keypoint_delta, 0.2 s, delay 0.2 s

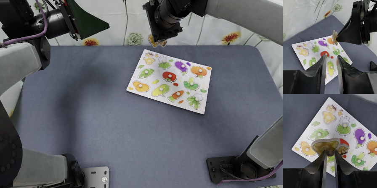R 66 372 402, -14 79 60, 94 -8 32, 13. L -94 315 388, 85 1 52, 44 -54 -72, 18. Camera 565, 3 88 48, 100 -4 0

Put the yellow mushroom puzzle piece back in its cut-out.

R497525531513520468481516473 L497499499501497500496502506
